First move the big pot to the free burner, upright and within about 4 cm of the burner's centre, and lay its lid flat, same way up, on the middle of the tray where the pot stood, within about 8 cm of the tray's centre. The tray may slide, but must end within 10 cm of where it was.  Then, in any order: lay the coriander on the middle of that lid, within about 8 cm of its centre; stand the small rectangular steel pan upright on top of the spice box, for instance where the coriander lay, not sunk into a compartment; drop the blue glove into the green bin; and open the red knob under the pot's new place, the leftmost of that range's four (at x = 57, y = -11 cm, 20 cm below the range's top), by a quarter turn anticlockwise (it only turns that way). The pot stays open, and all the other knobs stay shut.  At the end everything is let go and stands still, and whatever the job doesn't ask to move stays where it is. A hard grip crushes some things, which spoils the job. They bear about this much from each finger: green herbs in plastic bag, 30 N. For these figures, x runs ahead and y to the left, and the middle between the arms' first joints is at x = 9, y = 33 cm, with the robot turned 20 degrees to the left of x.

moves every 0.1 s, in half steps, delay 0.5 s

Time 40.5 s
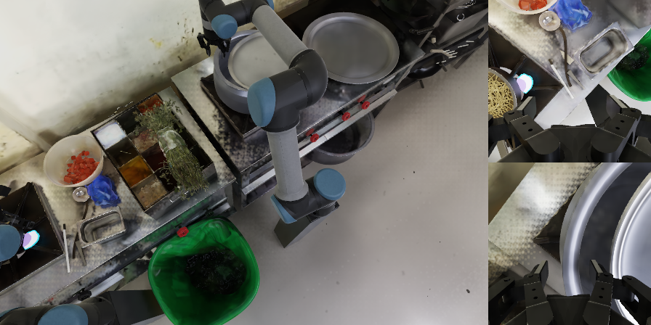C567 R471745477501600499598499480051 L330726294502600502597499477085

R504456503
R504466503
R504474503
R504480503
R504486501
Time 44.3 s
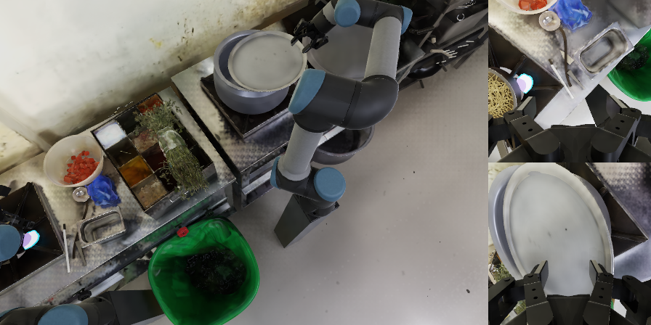C567 R558725468441581497581558487051 L330726294502600502597499477085

R507496495
R503496496
R502496498
hold
hold
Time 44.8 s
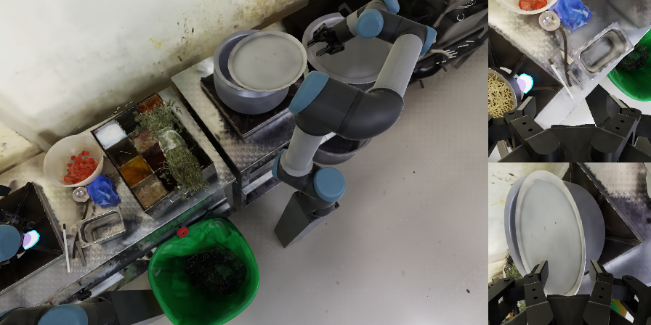C567 R568723464434575507574566491051 L330726294502600502597499477085

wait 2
R500508500502500511491
R498518498502502519491
R498526498503502527491
R499534496504502531490
R499538496505502534500
R501540496505502536500
R501540496504502538500
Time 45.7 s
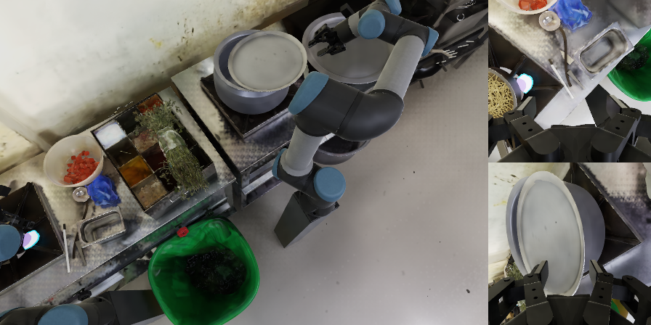C567 R568723463433574508573567491051 L330726294502600502597499477085

R501542496504502538500
R498540498504502538500
R498540498504502538500
R496538497503502535500
R494538499503502533500
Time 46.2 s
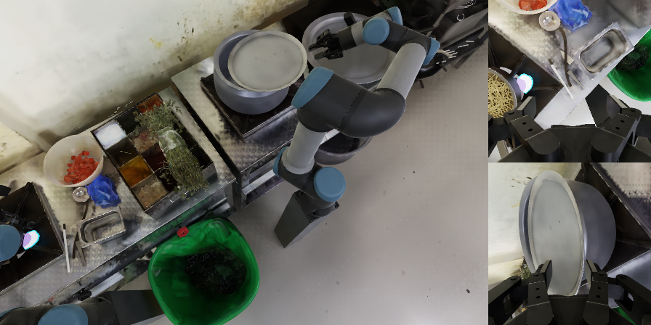C567 R568727463423562511562578492041 L330726294502600502597499477085

R492534498504502531500
R488532500502502529500
R484530501503502527500
R481528502503502525500
R477524503501500523500
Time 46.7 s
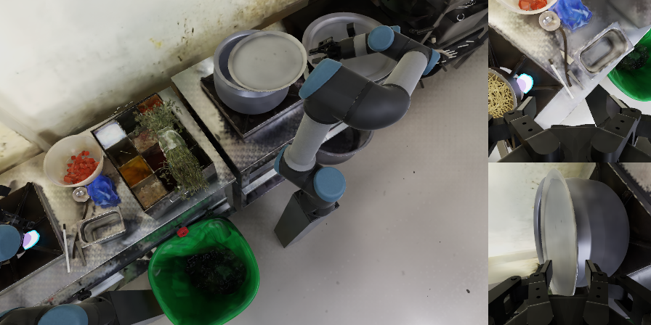C567 R568732462412546513546589494041 L330726294502600502597499477085

R475522503501500523500
R469518504502500521500
R464518505502500519500
R462516504501500516500
R460516506501500516500
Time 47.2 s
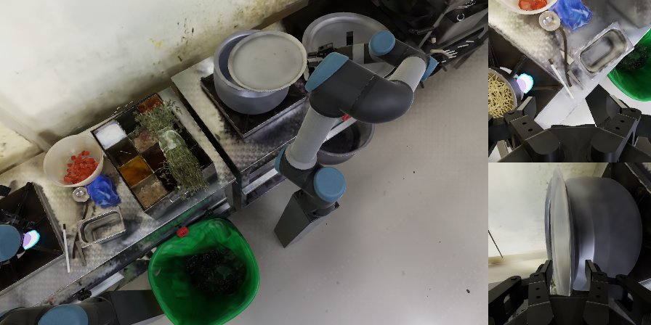C567 R566736462407533514532595495041 L330726294502600502597499477085

R458514506501500515500
R458514506501498515500
R467512503501498513460
R475510501500498508460
R485508501499498506460
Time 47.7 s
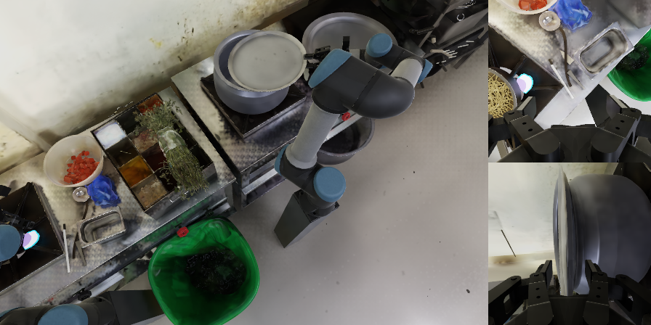C567 R562738463404522515522598497041 L330726294502600502597499477085

R490506500
R494506501500500502468
R496504501500500500484
R496494501500500502488
R498484500501500504488
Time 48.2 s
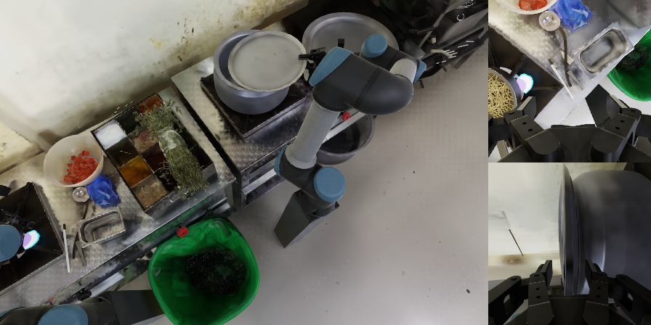C567 R558739463403516515516599498036 L330726294502600502597499477085

R498476500501500506488
R500468500500500508490
R500462500500500508490
R502460500502500509490
R502458500502500509490
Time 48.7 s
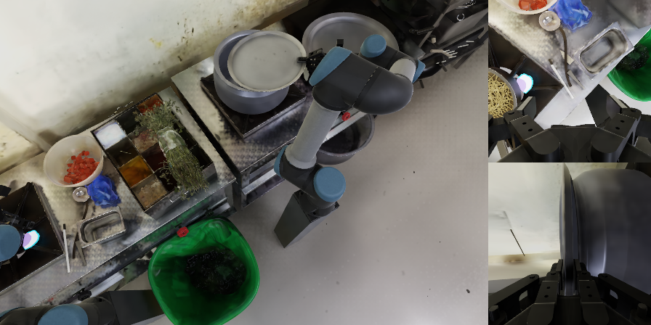C567 R557739463402515515515599498012 L330726294502600502597499477085

R504458503502500509490
R504458503502500509490
R504458503502500509490
R504458501502500509490
R504458501502500509490
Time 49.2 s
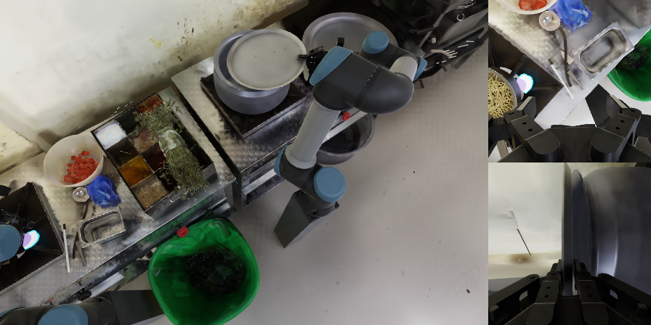C567 R556735463402511515511599498012 L330726294502600502597499477085

R504458501502500509490
R504458501500500508490
R504468501501500506490
R504478501
R504486501
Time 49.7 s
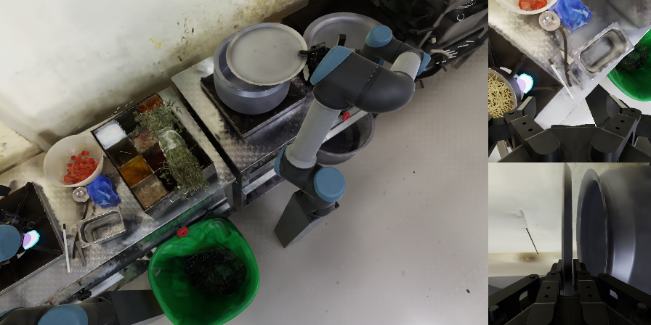C567 R556729463401506515506600499012 L330726294502600502597499477085

R504492501
R504494501
R504496501
R504498501
hold
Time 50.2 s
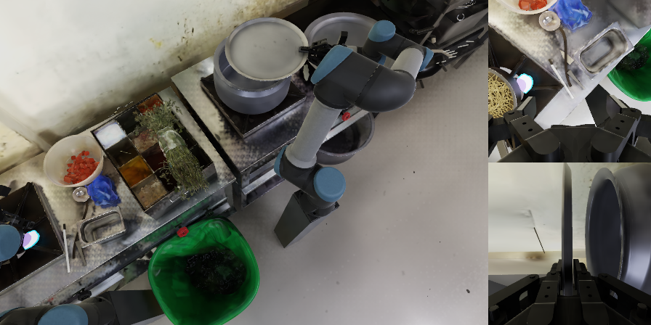C567 R556724463401502515502600499012 L330726294502600502597499477085

hold
hold
hold
hold
R509502508500502500490
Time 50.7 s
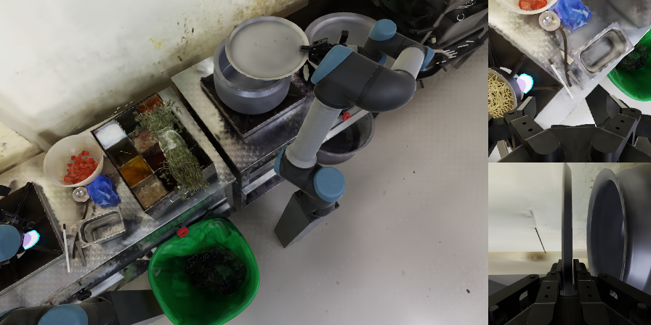C567 R556723463401502515502600500012 L330726294502600502597499477085

R534502532500506500490
R576506565500512500490
R628510604498520498490
R682518638498526498490
R732528663498534498490
R693526632498528498490
R723536634498532498490
R750548632498534498490
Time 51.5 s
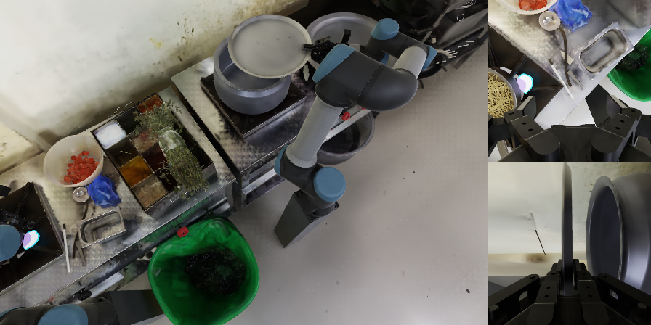C567 R562724468402502518502600500012 L330726294502600502597499477085

R703540603498528500490
R734552604498532500490
R752562595498534500490
R703552573500528500490
R719562566500530500490
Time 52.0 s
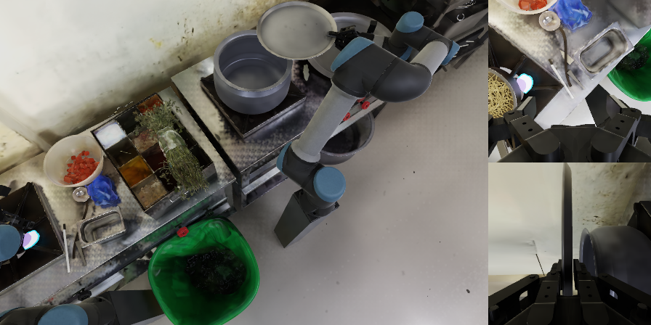C567 R590727487405504531504600499012 L330726294502600502597499477085

R719566556500528500490
R717568545500528500490
R697566535498526500490
R654552524498522500490
R603536513498514500490
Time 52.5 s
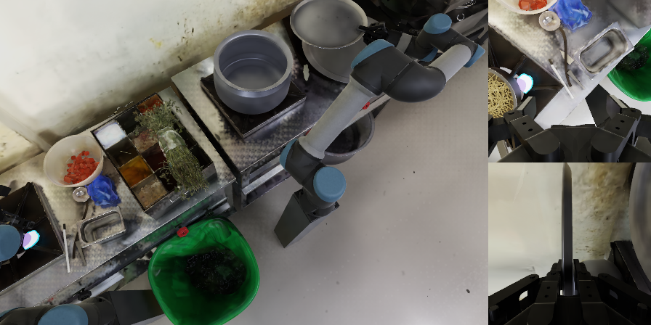C567 R624735503411505546504600498012 L330726294502600502597499477085

R560522508500508500490
R532512505
R516508503
R507504504
R504502503
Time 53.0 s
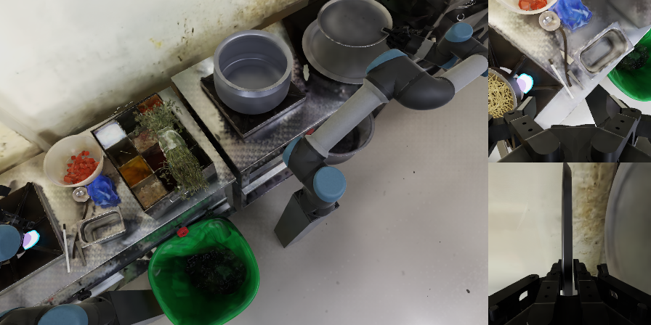C567 R654744509418505557504600497012 L330726294502600502597499477085

hold
hold
hold
R498510500498502498490
R498520500497500495490
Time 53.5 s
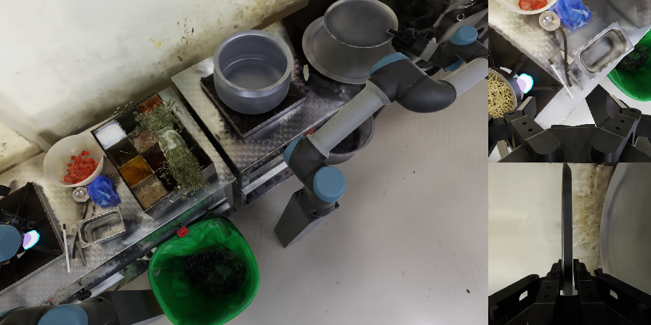C567 R659746510419505559504600497012 L330726294502600502597499477085

R498528500497500495490
R498532500495500493490
R496532499495500493490
R496534497495500493490
R496534497495500493490
R494534499495500493490
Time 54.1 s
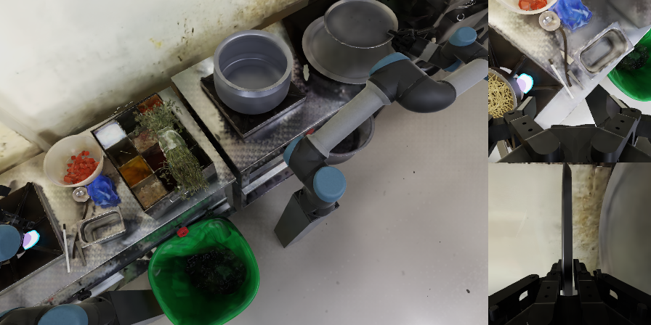C567 R660747510420506559505600496012 L330726294502600502597499477085

R494534499495500493490
R494534499495498493490
R494532499495498493490
R494532499495498493490
R494532499496498491490
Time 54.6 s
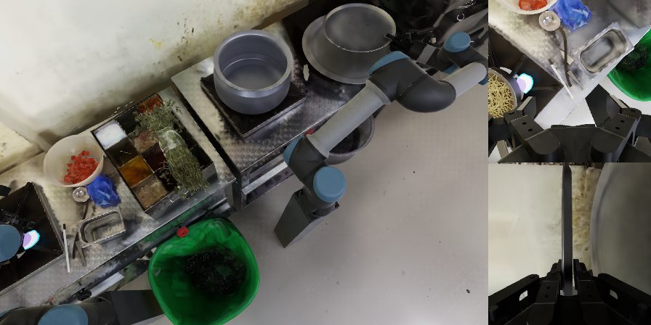C567 R660753510420510560508600494012 L330726294502600502597499477085

R492534498496498491490
R492534500494498491490
R492534500493498492490
R492534500493500492490
R492534500495500493490
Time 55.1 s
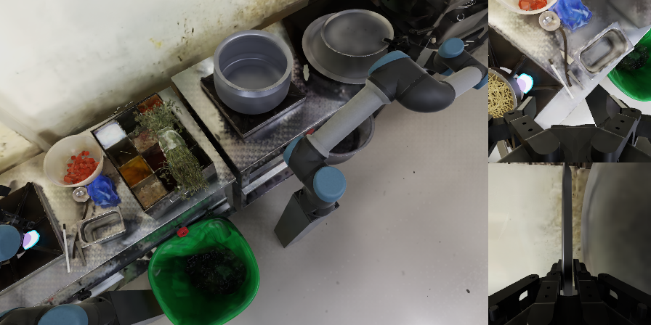C567 R660759510421514559511599491012 L330726294502600502597499477085

R492534500494500491490
R492534500494498489490
R492534500489498483514
R494534501484498476510
R494534501479498471510
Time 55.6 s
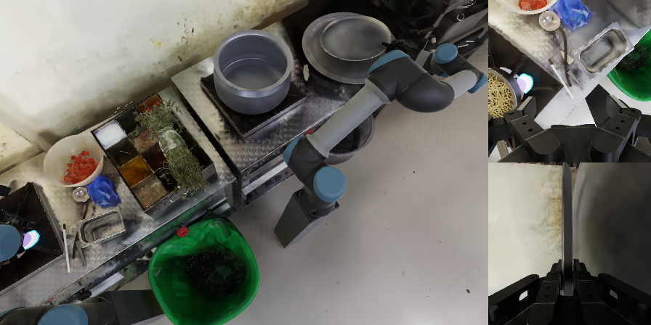C567 R660766510421518559514598488012 L330726294502600502597499477085

R494536499474500466510
R494536499471500461523
R496536499470500459514
R496532499469500455516
R498528500465500452516
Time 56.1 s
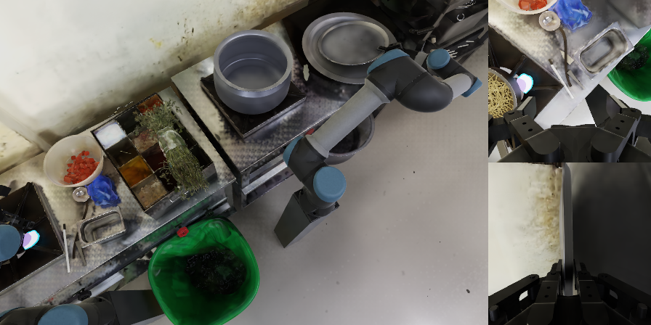C567 R660772510423526558521596484013 L330726294502600502597499477085

R498524498463500450508
R500520498462500447500
R505518495462500447512
R510516492462500447512
R515512487464500448512
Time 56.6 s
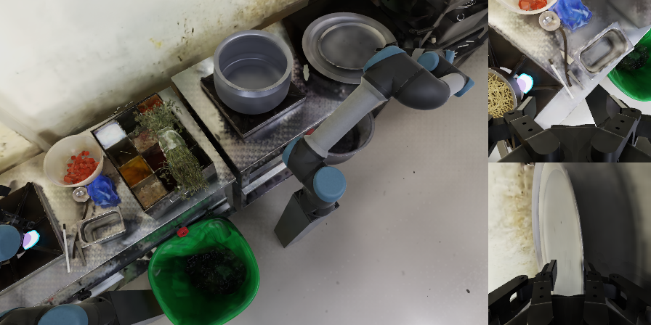C567 R660778510430549552538587470034 L330726294502600502597499477085

R520508484465500450512
R520496484474500460505
R517484485480500469500
R515472489488500481500
R512464490494500489500
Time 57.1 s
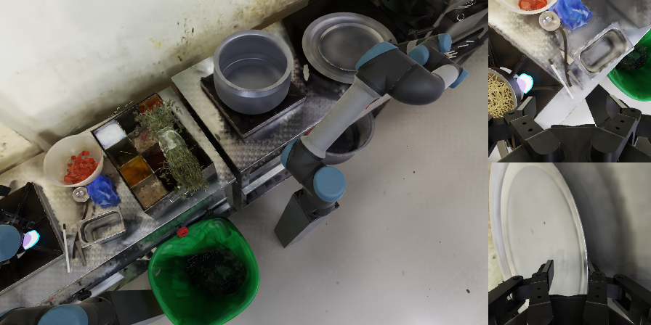C567 R661783509447576538561565454045 L330726294502600502597499477085

R509458494497500493535
R508454493499500496535
R507454495498500498535
R508452493500500498535
R509452494500500498526
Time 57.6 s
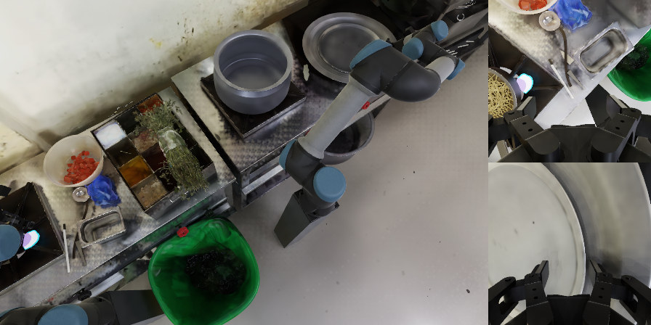C567 R664782506461588528570548447050 L330726294502600502597499477085

R509452494500500498510
R509452494
R509452494
R507460495
R507470495
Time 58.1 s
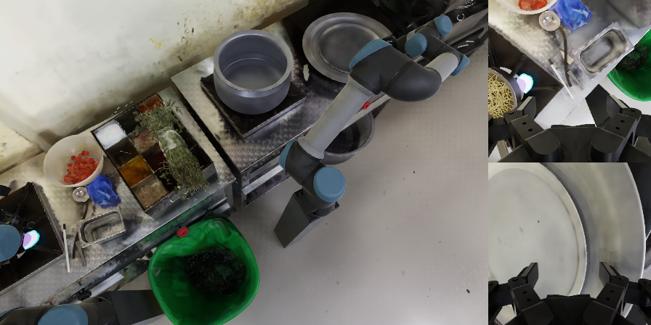C567 R665777506461588527570547447079 L330726294502600502597499477085

R505478497
R504484499
R502488498
R502490498
R502492498
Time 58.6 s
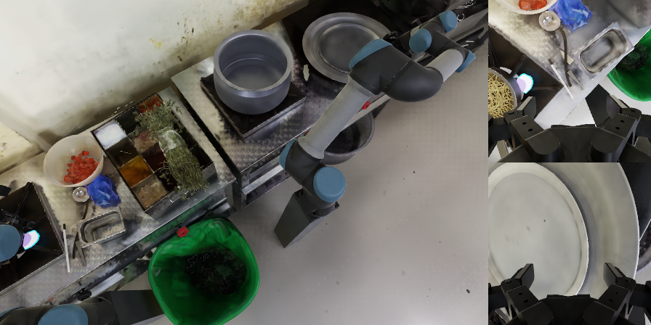C567 R666771505461588527570547447084 L330726294502600502597499477085

R502494498
hold
hold
hold
hold
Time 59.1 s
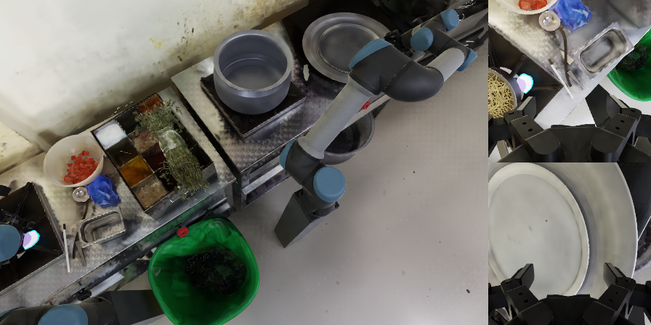C567 R666770505462588527571547447084 L330726294502600502597499477085

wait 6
R479494504500498500500
R425474509496492499500
R340444514493482496500
R238410511489472494500
R265418508491474494500
R192398487488466491500
R262422483491474492500
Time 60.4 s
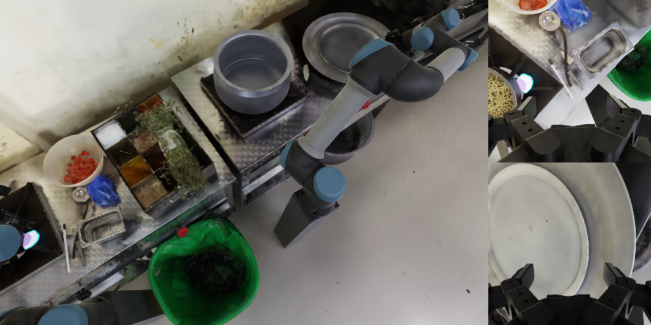C567 R666769504462589527571547447084 L330726294502600502597499477085

R190402450488466489500
R258424454491474492500
R184406410490464488500
R255428421492472490500
R315446435493478492500
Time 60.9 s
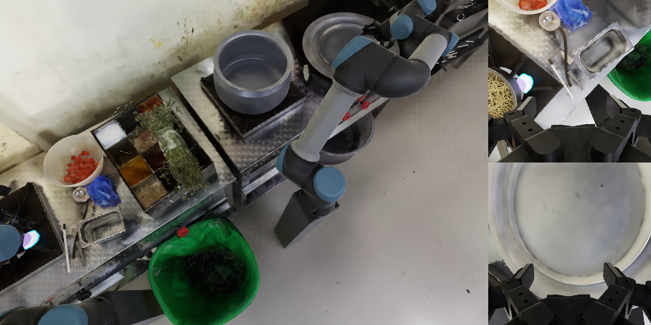C567 R631758506462591518579542455084 L330726294502600502597499477085

R263434390492470490500
R317450409494476491500
R242434346493464486500
R296448372494472489500
R255442314495464487500
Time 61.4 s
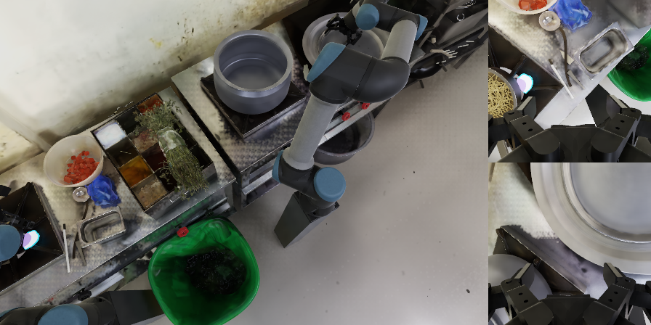C567 R591746497465593508587536466084 L330726294502600502597499477085

R317456350496472489500
R294456302495466487500
R349468344496474489500
R340470307497468487500
R351474293497468485500
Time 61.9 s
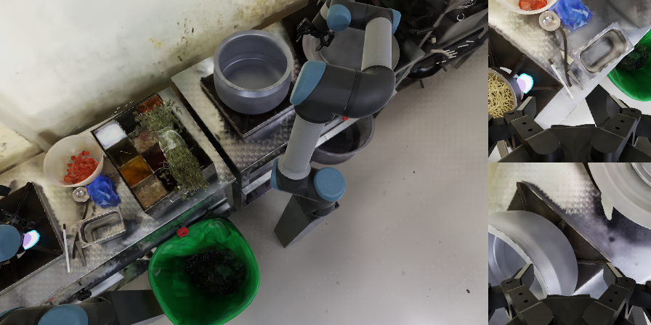C567 R562738482469595500592531476084 L330726294502600502597499477085

R384480331499474487500
R401484337498474489500
R430490373500480492500
R453494411499486494500
R471496443501492496500
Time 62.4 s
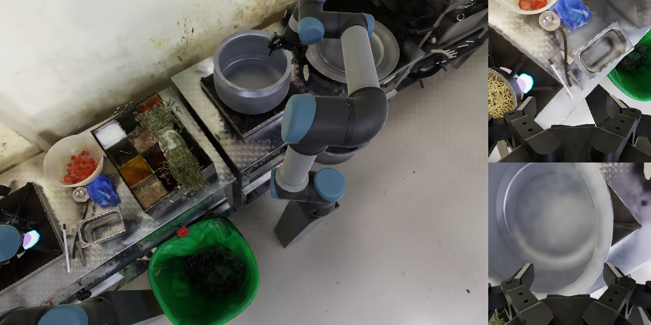C567 R535732456475597494596524490084 L330726294502600502597499477085

R484498468
R492498482
R496498491
R497498495
R498498498
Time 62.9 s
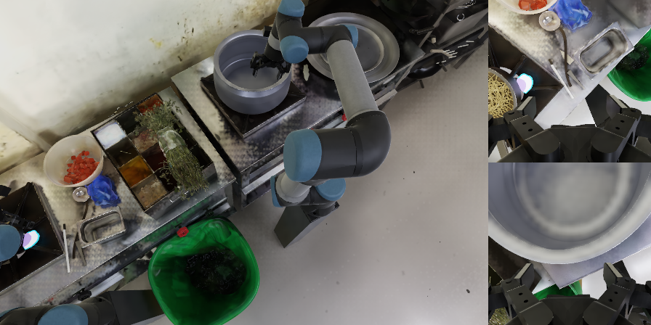C567 R521730434481598491598519502084 L330726294502600502597499477085

hold
R490500498500498500500
R466504497500494498500
R427510495499488494500
R380518489500480492500
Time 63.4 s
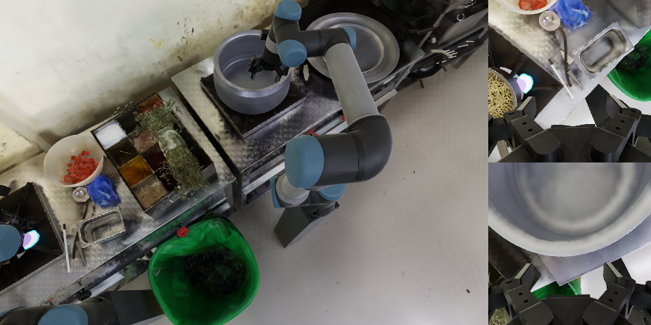C567 R519730431482598491598519503084 L330726294502600502597499477085

R331528477502474488500
R284536457505468487500
R245546431507464485500
R292538438507470487500
R273544412509468488500
R259552383511466488500
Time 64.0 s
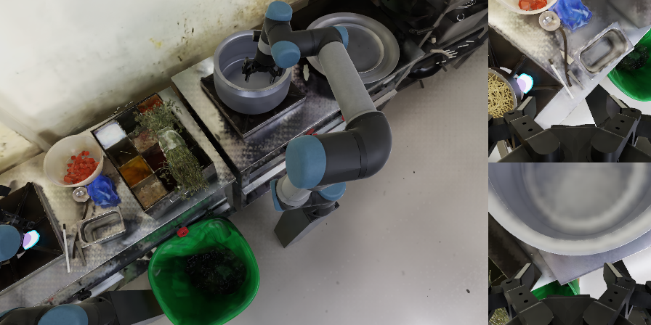C567 R512731430484598490598517508084 L330726294502600502597499477085

R306542401508474491500
R290550371510472492500
R287556344512470492500
R333546371509476494500
R330550352509476496500
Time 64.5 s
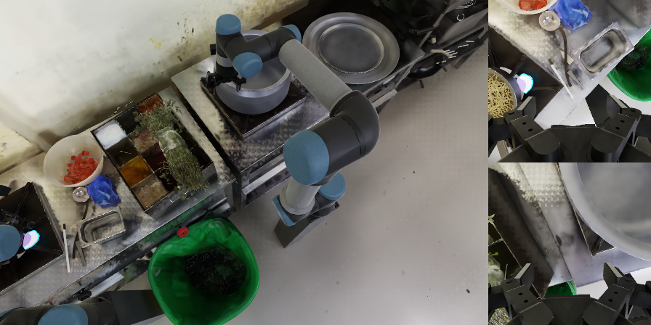C567 R479737421493599491597509524084 L330726294502600502597499477085

R346550347509476496500
R359546350509478498500
R387540374509482498500
R422528412506488499500
R453518449504494501500
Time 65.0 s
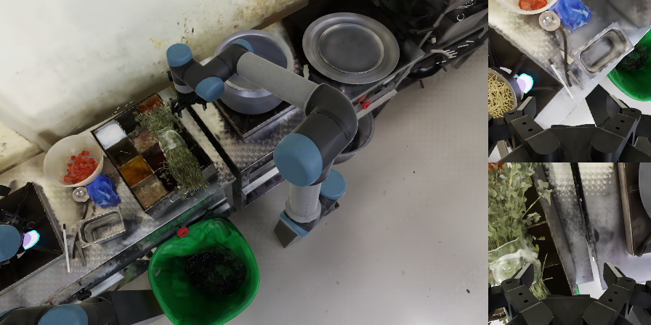C567 R449744401499600495592503539084 L330726294502600502597499477085

R474510476
R486506491
R492504498
R494502501
R495502503
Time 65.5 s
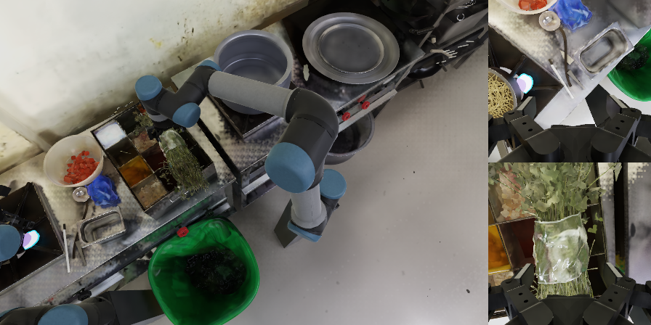C567 R430751380501600500587500549084 L330726294502600502597499477085

R497500504
hold
hold
hold
hold
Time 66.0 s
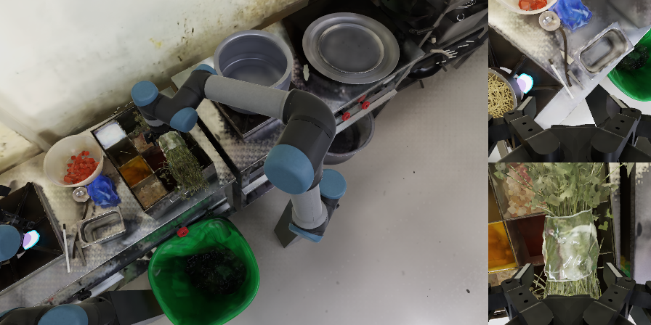C567 R428751379500600500587500549084 L330726294502600502597499477085

R504510501498498500500
R505518503498494500500
R507528504498492500500
R509536504500492498500
R509540504500492498500
R508542502500494498500
R508544502
R506544501
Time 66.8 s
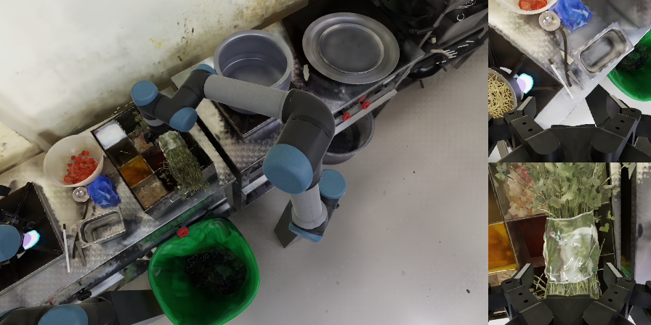C567 R428752379500600500587500550084 L330726294502600502597499477085

R506544501
R504544501
R504544501
R504544501
R504544501
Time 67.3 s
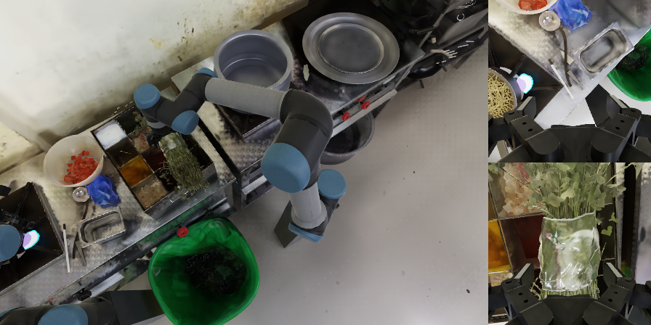C567 R429757380500600500585500553084 L330726294502600502597499477085

R506544501
R506546501
R506546501
R504536499500500500475
R504526499500500500475
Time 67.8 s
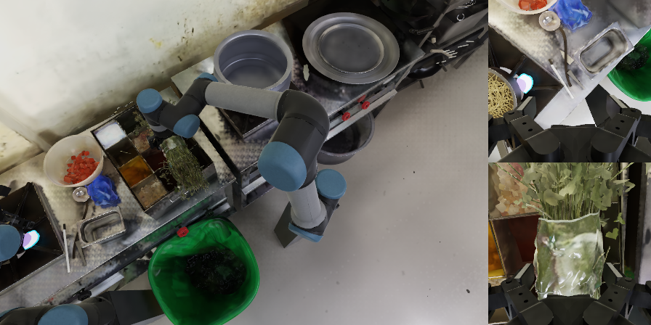C567 R429763380500600500585500553084 L330726294502600502597499477085

R504516499500500500475
R504510499
R504508499500500498485
R504506499
R504496499
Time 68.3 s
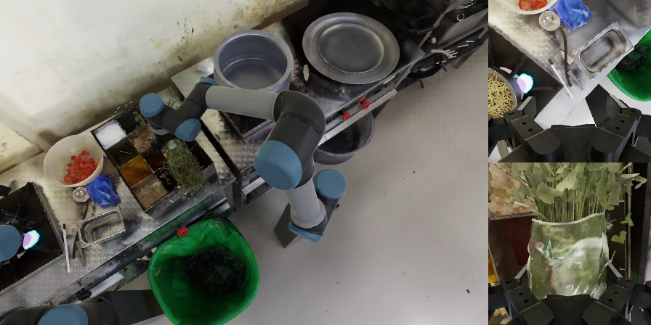C567 R429768380500600500585500553084 L330726294502600502597499477085

R504486499
R504478499
R504468499
R502460500
R500454500
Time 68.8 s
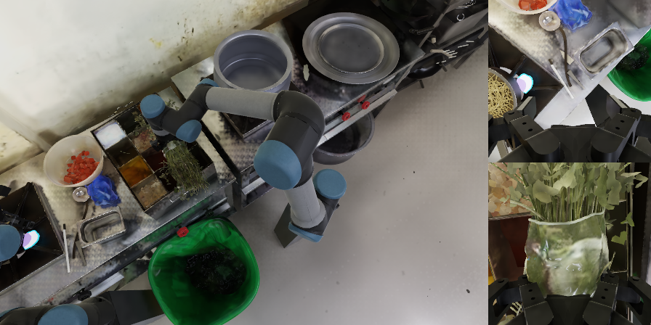C567 R429769380500600500585500553060 L330726294502600502597499477085

R498452502
R498450502
R498450502
R498450502
R498458502
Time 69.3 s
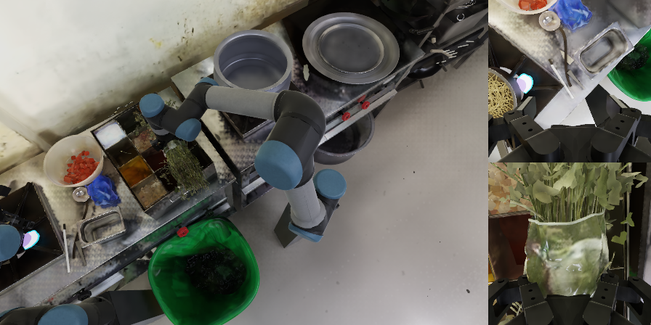C567 R430767380501600500585499553059 L330726294502600502597499477085

R498468502
R498476502
R498480502
R498484502
R498484500
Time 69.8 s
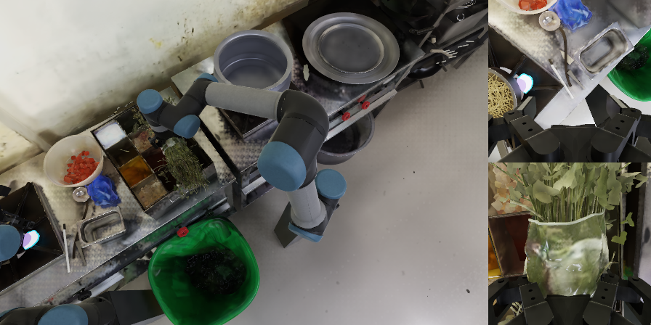C567 R429762380501600500585499553059 L330726294502600502597499477085

R500486500
R500490500
R500494500
hold
hold
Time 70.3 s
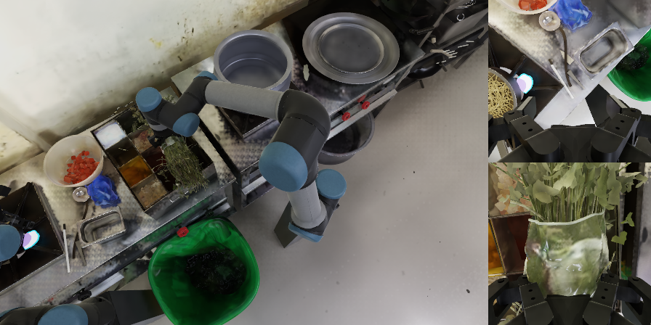C567 R429760380501600500585499553059 L330726294502600502597499477085

hold
hold
hold
hold
hold
